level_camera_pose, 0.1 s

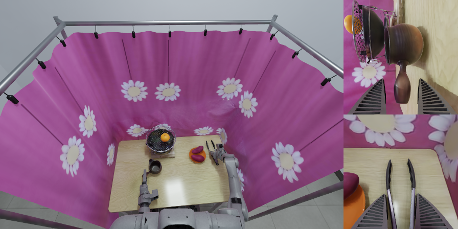R 405 1281 680, -7 78 62, 99 -1 12, 63. L -189 1243 450, -12 27 95, 1 96 -28, 72. Camera 1307, 1 75 66, 100 -2 0
R601820420493578562599499512063 L453811362488527595501596472072

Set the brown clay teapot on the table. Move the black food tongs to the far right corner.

R601817420492579561599498515068 L453809359488528595501596472075
